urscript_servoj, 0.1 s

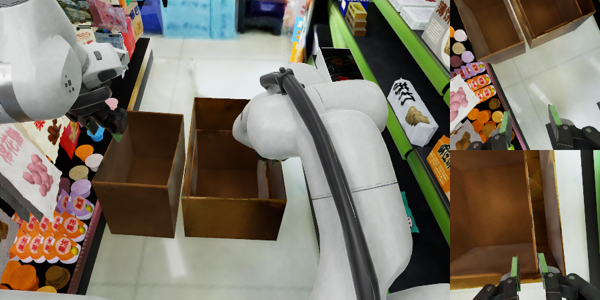R joints 15 57 -10 -96 38 164 -24, 703 -182 384, 25 6 -97, 0 -100 -7, 29. L joints -3 -36 8 -155 0 135 22, 416 241 779, 28 -7 -96, -29 -96 -2, 53. Camera -127 3 1286, 70 -2 -71, 0 -100 3
servoj([0.2635, 0.9906, -0.1810, -1.6676, 0.6625, 2.8592, -0.4112]) # right
rq_move(172) # right
servoj([-0.0569, -0.6306, 0.1458, -2.6997, -0.0002, 2.3579, 0.3895]) # left
rq_move(99) # left

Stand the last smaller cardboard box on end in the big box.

servoj([0.2398, 0.9086, -0.1415, -1.7729, 0.6924, 2.9143, -0.4631]) # right
rq_move(171) # right
servoj([-0.0834, -0.5443, 0.1733, -2.6655, -0.0020, 2.3714, 0.4727]) # left
rq_move(98) # left
